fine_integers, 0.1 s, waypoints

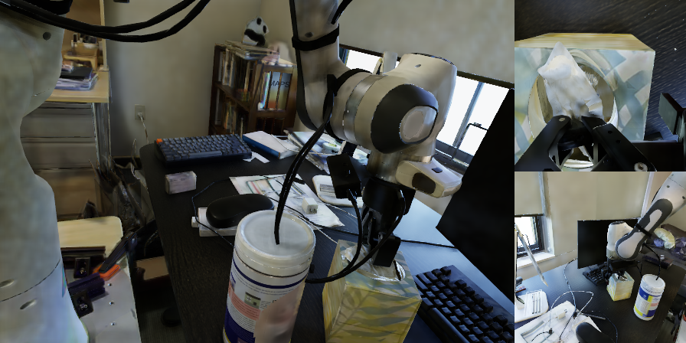R 509 -25 95, -4 -6 -100, 53 85 -7, 61. Camera 91 -337 467, 44 79 -43, 89 -43 13
50918,-2527,9548,-8551,-29997,1101,6051

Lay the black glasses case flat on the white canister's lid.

50819,-2527,10701,-8729,-29933,1174,6025
